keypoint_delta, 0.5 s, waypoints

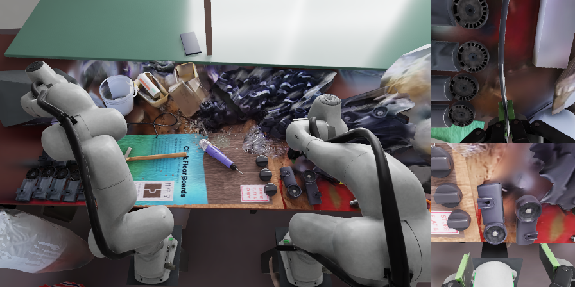R 362 952 431, 3 99 -17, 99 0 16, 87. L -691 1012 694, 0 100 -1, -31 1 95, 5. Camera 1146, -1 88 48, 100 1 0

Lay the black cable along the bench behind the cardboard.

R500500500496500499504500500 L477586503503500495501500504
